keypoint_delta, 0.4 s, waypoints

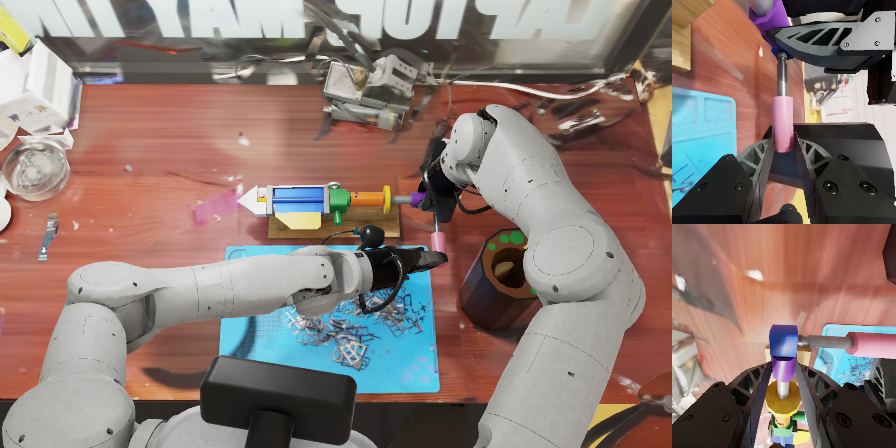R 159 1039 527, -29 95 10, 1 11 -99, 28. L 186 1048 411, 88 38 28, 41 -91 -3, 24. Camera 1121, 0 91 42, 100 0 0

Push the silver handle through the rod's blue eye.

R500500500500503473500497529 L500498507491521501510478499
